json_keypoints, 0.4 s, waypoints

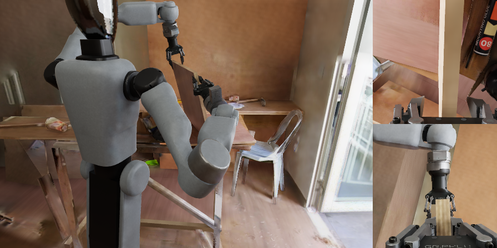R 340 -207 374, 62 70 36, 67 -71 23, 17. L 589 21 372, 34 1 -94, -67 71 -23, 57. Camera -651 -678 572, 83 43 -36, 46 -89 -1
{"right": {"points": [266.2, -290.6, 331.2, 328.1, -193.7, 370.1, 352.9, -220.0, 378.6]}, "left": {"points": [549.0, 20.4, 485.4, 563.5, 48.5, 363.4, 615.0, -6.0, 381.3]}}

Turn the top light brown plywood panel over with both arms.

{"right": {"points": [267.6, -292.4, 331.8, 335.2, -201.7, 373.1, 348.6, -215.9, 377.6]}, "left": {"points": [531.0, 20.6, 533.5, 540.9, 53.6, 410.1, 601.1, -9.6, 430.6]}}
